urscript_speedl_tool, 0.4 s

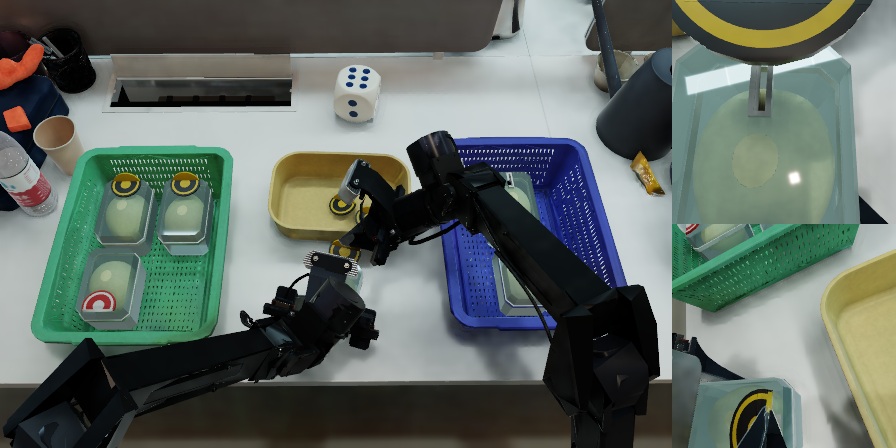R 16 742 413, -78 63 1, 26 32 91, 2. L -13 832 341, 16 77 61, 96 0 -26, 80. Camera 872, 0 86 51, 100 0 0

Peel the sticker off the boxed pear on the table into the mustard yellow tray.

speedl(in_tool([0.084, 0.159, 0.048, -0.77, 0.08, 0.35]), a=5) # right
rq_move(255) # right
speedl(in_tool([0.000, -0.008, -0.019, 0.01, -0.01, 0.00]), a=5) # left
rq_move(0) # left
